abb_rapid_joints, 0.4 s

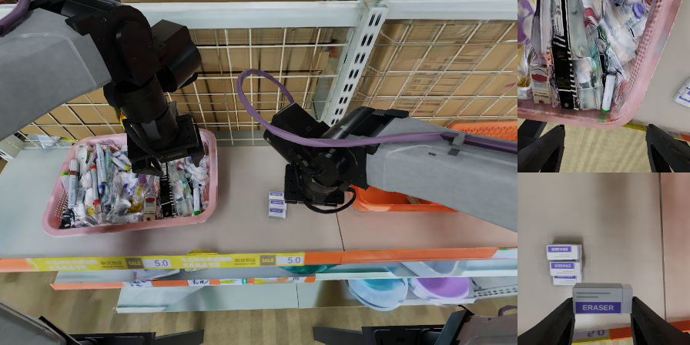R joints 43 97 72 -54 13 48, 279 -102 114, 29 -4 -96, -11 -99 1, 41. L joints -28 106 101 -85 1 -45, 302 147 187, 0 -1 -100, 29 -96 1, 61. Camera 56 2 554, 53 -1 -85, -2 -100 0
T_ROB_R: MoveAbsJ [42.6,97.3,72.4,-54.2,12.7,47.7], vmax, fine, tool0;
T_ROB_R: g_MoveTo 41.0;
T_ROB_L: MoveAbsJ [-28.0,106.0,101.4,-84.9,0.6,-45.1], vmax, fine, tool0;
T_ROB_L: g_MoveTo 61.4;

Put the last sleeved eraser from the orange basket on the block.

T_ROB_R: MoveAbsJ [50.1,103.4,70.8,-47.7,14.8,55.5], vmax, fine, tool0;
T_ROB_R: g_MoveTo 31.1;
T_ROB_L: MoveAbsJ [-23.4,101.5,96.5,-85.3,0.3,-43.2], vmax, fine, tool0;
T_ROB_L: g_MoveTo 61.6;
